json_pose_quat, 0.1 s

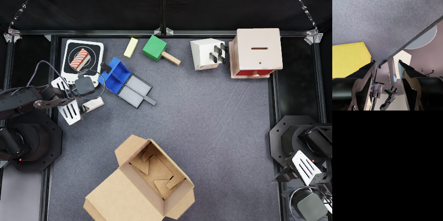R -117 -305 234, -29 40 -87, -82 -58 0, 34. L 139 284 72, 10 -24 -96, 89 45 -2, 47. Camera -3 -1 857, 14 0 -99, 0 -100 0
{"right": {"position": [-0.117, -0.305, 0.234], "rotation": [0.116, -0.859, 0.445, 0.227], "gripper": 0.034}, "left": {"position": [0.139, 0.284, 0.072], "rotation": [0.109, 0.517, 0.845, -0.078], "gripper": 0.047}}

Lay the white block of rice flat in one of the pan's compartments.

{"right": {"position": [-0.120, -0.304, 0.230], "rotation": [0.109, -0.864, 0.442, 0.216]}, "left": {"position": [0.139, 0.282, 0.063], "rotation": [0.110, 0.518, 0.845, -0.072], "gripper": 0.048}}
